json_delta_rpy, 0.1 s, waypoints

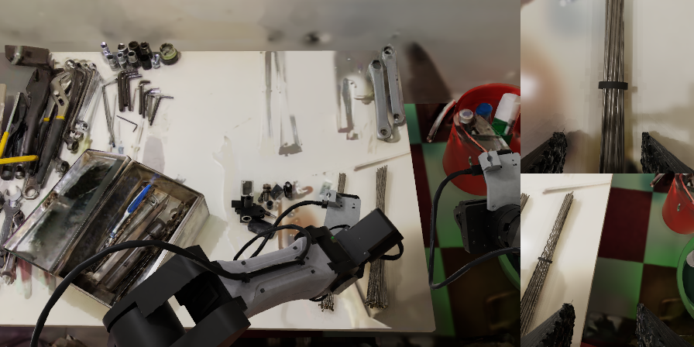R 283 -287 161, 55 8 -83, 14 -99 0, 41. L 288 -93 14, 49 -8 -87, -18 -98 0, 49. Camera -6 11 855, 46 2 -89, 0 -100 -3

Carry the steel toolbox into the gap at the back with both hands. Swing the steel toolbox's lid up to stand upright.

{"right": {"position": {"x": 0.1, "y": 0.4, "z": -0.4}, "rotation": {"roll": -0.1, "pitch": 0.2, "yaw": 0.2}}, "left": {"position": {"x": -3.1, "y": 7.0, "z": 38.5}, "rotation": {"roll": 0.9, "pitch": 1.1, "yaw": -0.3}, "grip": 0.53}}
